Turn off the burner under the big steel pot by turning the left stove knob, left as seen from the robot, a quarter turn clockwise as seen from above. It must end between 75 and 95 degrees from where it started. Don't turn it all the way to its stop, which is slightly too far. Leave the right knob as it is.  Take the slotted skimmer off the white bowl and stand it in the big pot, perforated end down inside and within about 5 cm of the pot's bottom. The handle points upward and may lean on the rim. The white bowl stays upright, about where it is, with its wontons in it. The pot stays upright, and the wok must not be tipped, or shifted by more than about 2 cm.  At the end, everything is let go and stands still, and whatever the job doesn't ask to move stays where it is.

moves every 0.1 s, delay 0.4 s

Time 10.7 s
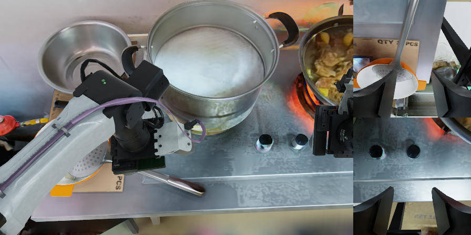C562 R582661324497579561600502502059 L478665312512599499502499400053

R501496504 L512517511506504509500
R501499502 L505504509505501505500
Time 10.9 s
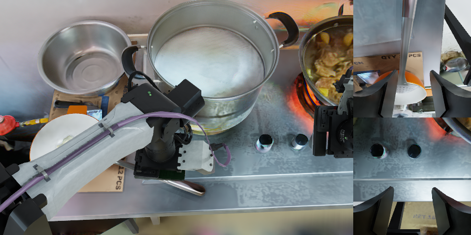C562 R582661324496579561600502504059 L487674311501600497487497401048

R501499502 L500498504503499503500
R502499502 L499497501
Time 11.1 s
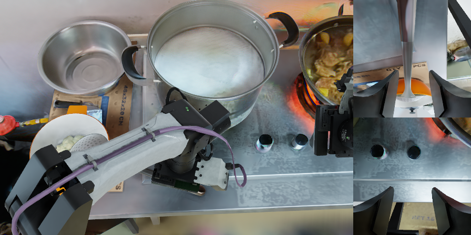C562 R582660324495579562600502506059 L493683311491600498477496403047

R501499502 L498498499
R501499502 L498498499
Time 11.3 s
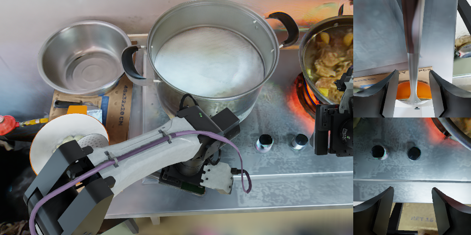C562 R582660324494578562600502507059 L495686313487599501474498403047

R501499502 L498499498
L497500497498500503500
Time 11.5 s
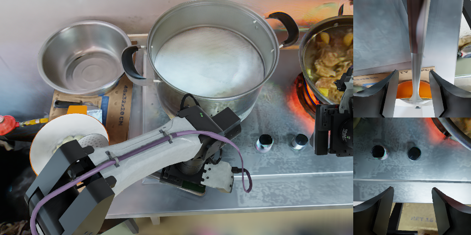C562 R582660324494578562600502507059 L495686314487599503475500403047

L496501496498500503500
L495500495498500502500
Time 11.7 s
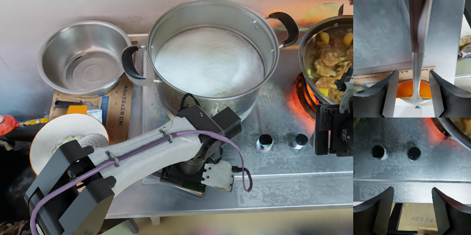C562 R582660324494578562600502507059 L495686314487599504475501403047

L495499495
L496499496
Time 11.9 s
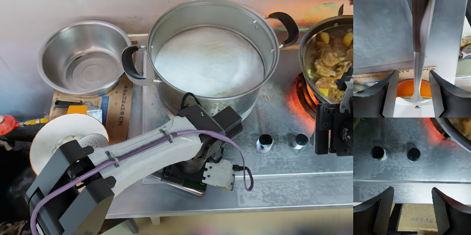C562 R583659325495578563600501507059 L496686315487599505475502403047

L497500497
L498500497
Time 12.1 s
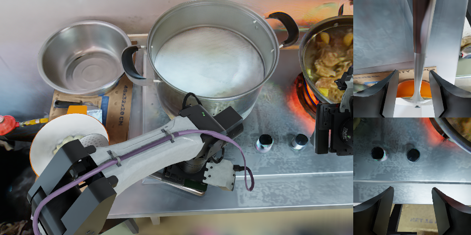C562 R583659325495577563600501507059 L496686315487599505475501403047

L499500498
hold
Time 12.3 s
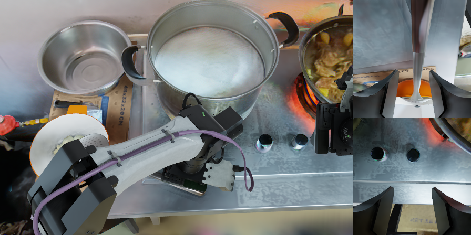C562 R583659325495577563600501507059 L495686314486599504476500403047

L499510497500501504500
L499520496501501507500
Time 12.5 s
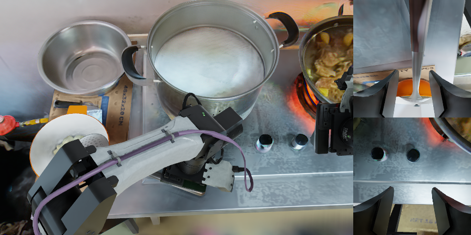C562 R583659325495577563600501507059 L495686314486599504476500403047

L499530496502501510500
L499537498502500510500
L501532503504500506500
L503525507505499502500
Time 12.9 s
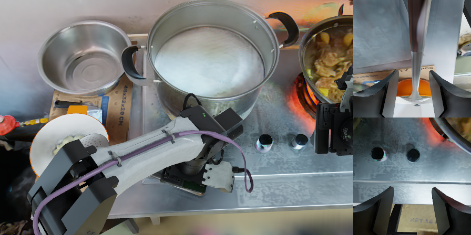C562 R583659325495577563600501507059 L495686313484599504475500403047

L505515509505499499493
L506511508504499498493
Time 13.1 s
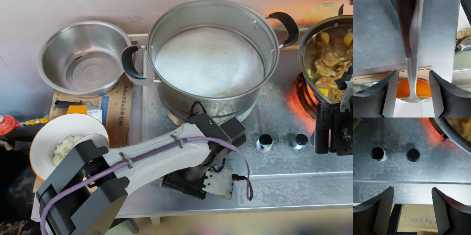C562 R583659325495577563600501507059 L494690311478597503474496404047

L505509507503500499500
L504508506503500499500
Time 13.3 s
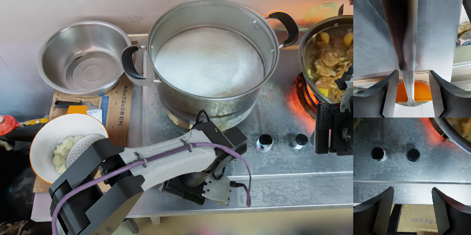C562 R583659325495577563600501507059 L493695310473596502474495404047

L504508505
L504507505
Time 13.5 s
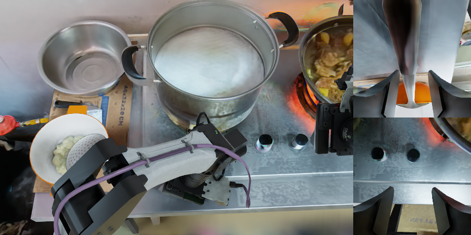C562 R583659325495577563600501507059 L493696311473596504474496403043

L504507504502500499492
L503505503501500499492
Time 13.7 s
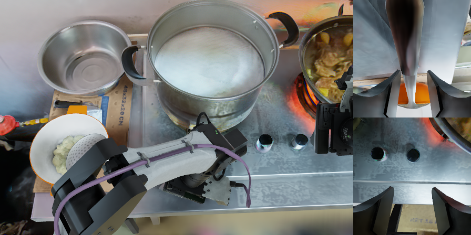C562 R583659325495577563600501507059 L493696311473596504474497403041

L502502502501500499495
hold
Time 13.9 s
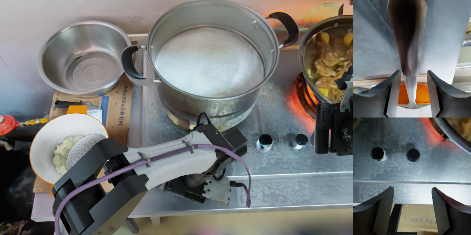C562 R583659325495577563600501507059 L494697311473596505474498403041

hold
hold
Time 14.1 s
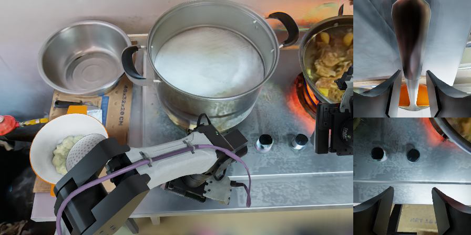C562 R583659325495577563600501507059 L494698312473596506474499403035

L499499499500500500467
L499499500500500500466
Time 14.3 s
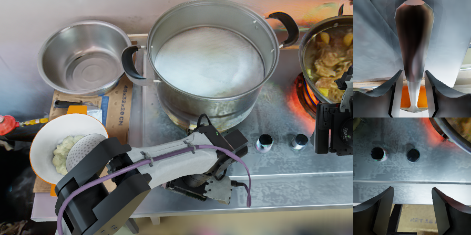C562 R583659325495577563600501507059 L495698312474596506474499403033

L499499499500500500477
L500499500500500500477
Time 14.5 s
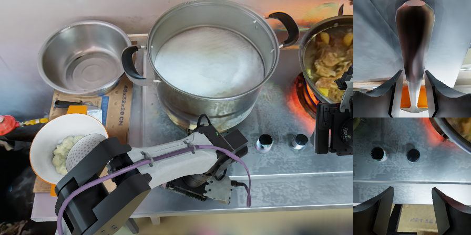C562 R583659325495577563600501507059 L495698312474596506474499403033

L499499500500500500477
hold
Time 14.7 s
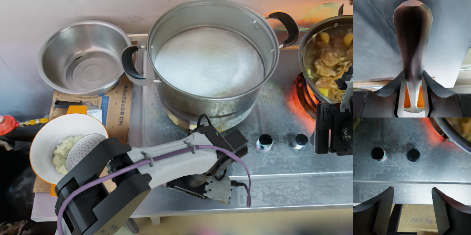C562 R583659325495577563600501507059 L495698312474596506474499403023

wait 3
L500490499
L500481499
L500464499501500500490
L500447499503500500490
L500430499506500498490
L498420498508500496490
L495425497509500496490
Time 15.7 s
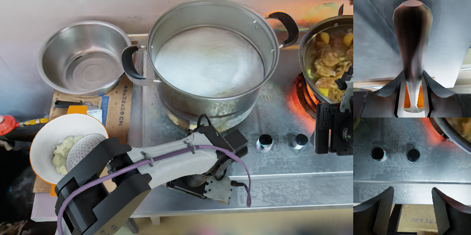C562 R583659325495577563600501507059 L494698312474596506474499403024

L492435496509499497490
L490456496506499500490
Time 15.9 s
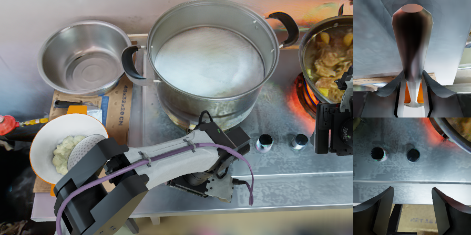C562 R583659325495577563600501507059 L495693313474596507474500403024

L491471496504499501490
L493479498503500501490
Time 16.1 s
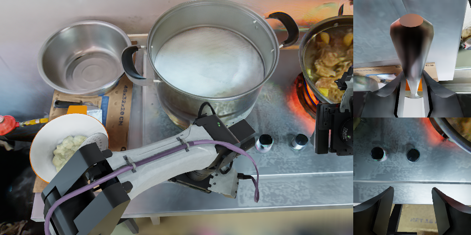C562 R583659325495577563600501507059 L497683313478597511474506404024

L495481499
L495482500
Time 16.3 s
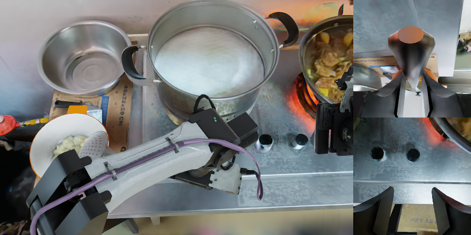C562 R583659325495577563600501507059 L497676313481597515475510404024

L495482500
L496483500
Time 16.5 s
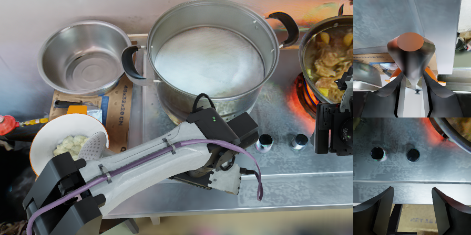C562 R583659325495577563600501507059 L496674312480597516475510404024

L498487501
L499493501
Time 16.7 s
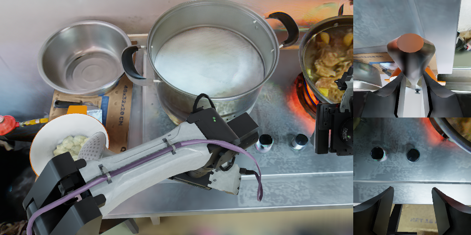C562 R583659325495577563600501507059 L496674312480597516475510404024

hold
hold
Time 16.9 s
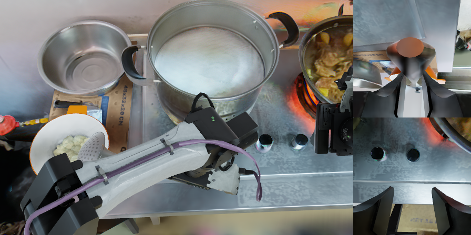C562 R583659325495577563600501507059 L495672312480597517475511404024

L501502500
L501502500
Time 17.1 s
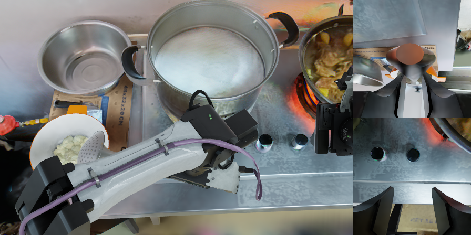C562 R583659325495577563600501507059 L495670312480596518475513404024

L501502500
L501502500
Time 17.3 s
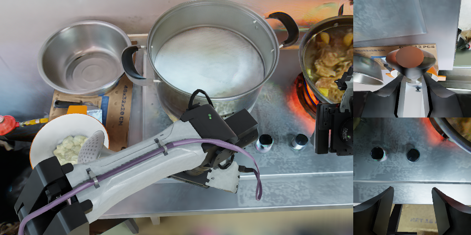C562 R583659325495577563600501507059 L495669312480596518475513404024

L501502500
L501502500
L501502500
L501502500
L497496502500499497490
L493490504500498494490
L485480507500496488490
L480472508500495483490
L473465509500494478490
L472463509500494476490
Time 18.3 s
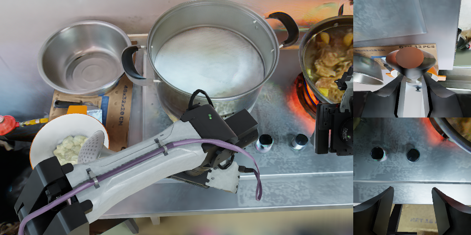C562 R583659325495577563600501507059 L495669312480596518475513404024

L471461508501493472490
L470459507501493470490
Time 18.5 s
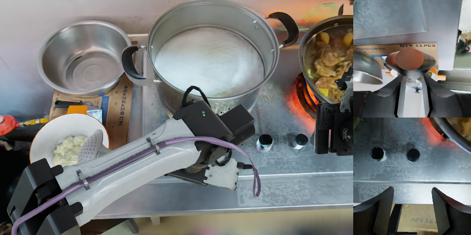C562 R583659325495577563600501507059 L493665313485597519478516404024

L471456504502492467490
L473454502503491466490
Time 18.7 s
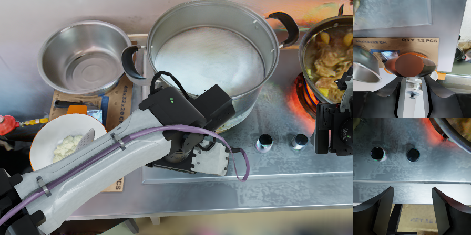C562 R583659325495577563600501507059 L487658315494598521485520403024

L479452499504491465490
L484449496505491464490
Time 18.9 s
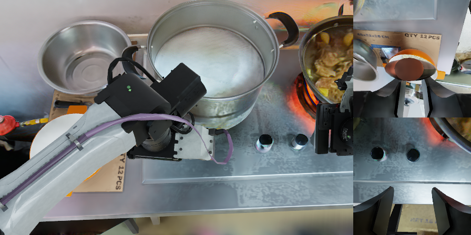C562 R583659325495577563600501507059 L481651317505597523495524403024

L490444493508491464490
L495440491510491464490
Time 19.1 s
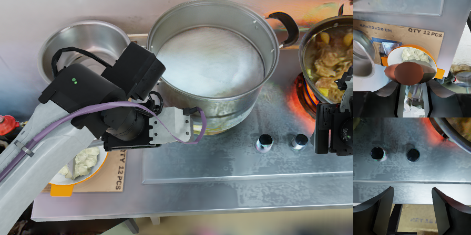C562 R583659325495577563600501507059 L473644319516595527507526404024

L502433487511490464490
L507428485512489463490
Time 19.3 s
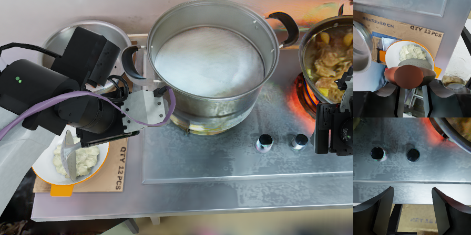C562 R583659325495577563600501507059 L466637318527591530520525405023

L515421484512489464490
L521417484513489464490
